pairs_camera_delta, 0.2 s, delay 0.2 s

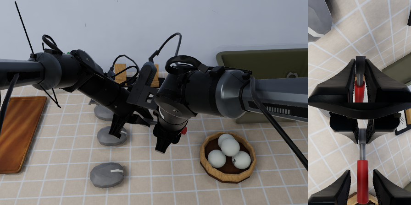R 35 54 575, -1 33 94, 37 -88 31, 37. L -20 43 618, 56 48 67, 38 -88 30, 13. Camera 525, -2 -70 -71

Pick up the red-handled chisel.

R: position x=-2 y=-1 z=+4 rotation rx=+0.3 ry=-0.2 rz=+0.6 grip=+1 | L: position x=+0 y=+0 z=+0 grip=-13
